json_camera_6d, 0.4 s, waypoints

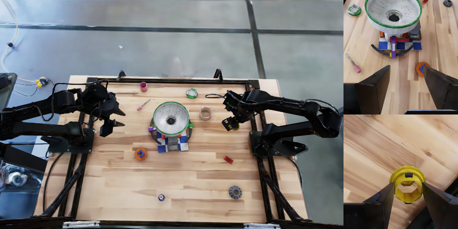R 316 45 1017, -3 42 90, 86 -45 24, 37. L -213 22 887, 67 32 67, 8 86 -50, 46. Camera 1024, 1 -42 -91
{"right": {"position": [0.316, 0.045, 1.017], "rotation": [-0.508, -0.787, 0.350, 0.861, -0.447, 0.243], "gripper": 0.037}, "left": {"position": [-0.213, 0.022, 0.887], "rotation": [0.739, -0.383, -0.554, 0.076, 0.865, -0.496], "gripper": 0.046}}

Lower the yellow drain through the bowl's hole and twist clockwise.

{"right": {"position": [0.266, 0.006, 0.975], "rotation": [-0.478, -0.875, 0.076, 0.756, -0.366, 0.542], "gripper": 0.000}, "left": {"position": [-0.148, -0.006, 0.878], "rotation": [0.452, -0.745, -0.490, 0.314, 0.647, -0.695], "gripper": 0.047}}
